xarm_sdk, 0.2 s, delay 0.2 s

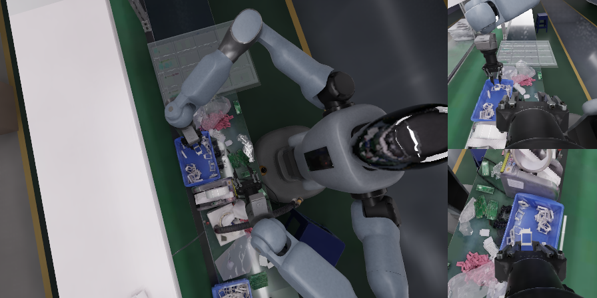R 512 -202 135, -3 28 -96, 97 23 4, 27. L 358 -47 322, 1 -71 -71, -100 -1 0, 47. Camera 436 -23 1200, -4 -13 -99, -96 27 0
right.set_servo_cartesian([512.4, -202.4, 135.4, 177.6, -16.2, 104.0])
right.set_gripper_position(219)
left.set_servo_cartesian([358.1, -47.3, 321.8, 180.0, -45.1, -89.5])
left.set_gripper_position(385)

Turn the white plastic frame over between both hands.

right.set_servo_cartesian([414.0, -178.2, 183.2, 177.9, -34.7, 96.3])
right.set_gripper_position(174)
left.set_servo_cartesian([358.8, -53.3, 315.1, 180.2, -45.2, -89.6])
left.set_gripper_position(376)
